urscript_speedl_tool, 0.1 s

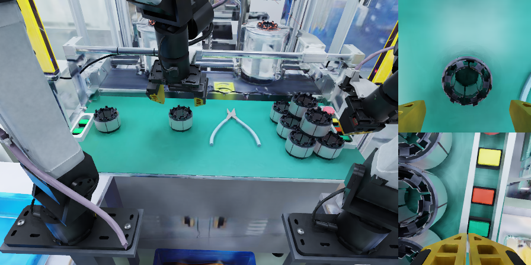R 353 355 441, -11 93 35, 99 8 11, 0. L -39 311 486, 3 96 28, 99 1 -12, 72. Camera 376, 1 64 77, 100 -2 0

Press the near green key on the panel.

speedl(in_tool([-0.009, -0.002, 0.018, 0.00, 0.00, 0.00]), a=5) # right
rq_move(255) # right
speedl(in_tool([0.000, 0.000, 0.000, 0.00, 0.00, 0.00]), a=5) # left
rq_move(58) # left
